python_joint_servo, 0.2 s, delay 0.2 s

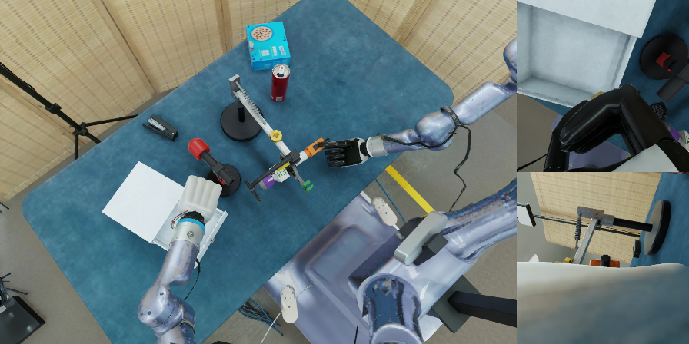R joints 44 -78 20 -114 7 36 -300, 378 -95 109, 88 45 17, 22 -6 -97, 30, tips -23 94 113, -43 117 139, -31 76 72, -48 78 65, -63 79 55. L joints -46 -47 -16 -83 -38 -37 142, 425 276 195, -15 1 -99, 57 -82 -10, 33, tips 10 93 116, 31 119 140, 29 79 84, 44 75 72, 59 76 62. Camera 242 261 920, 22 -19 -96, -65 -76 0
right.servo_j([0.760, -1.354, 0.354, -1.994, 0.119, 0.634, -5.237])
right.gripper.move(0.030)
right.move_thumb(-0.023, 0.094, 0.113)
right.move_index(-0.043, 0.117, 0.139)
right.move_middle(-0.031, 0.076, 0.072)
right.move_ring(-0.048, 0.078, 0.065)
right.move_little(-0.063, 0.079, 0.055)
left.servo_j([-0.805, -0.814, -0.283, -1.451, -0.671, -0.644, 2.486])
left.gripper.move(0.033)
left.move_thumb(0.010, 0.093, 0.116)
left.move_index(0.031, 0.119, 0.140)
left.move_middle(0.029, 0.079, 0.084)
left.move_ring(0.044, 0.075, 0.072)
left.move_little(0.059, 0.076, 0.062)

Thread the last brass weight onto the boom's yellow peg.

right.gripper.move(0.000)
right.move_thumb(-0.024, 0.094, 0.113)
right.move_index(-0.043, 0.116, 0.139)
left.servo_j([-1.264, -0.759, -0.271, -1.741, -0.802, -0.055, 2.227])
left.gripper.move(0.000)
left.move_middle(0.028, 0.079, 0.084)
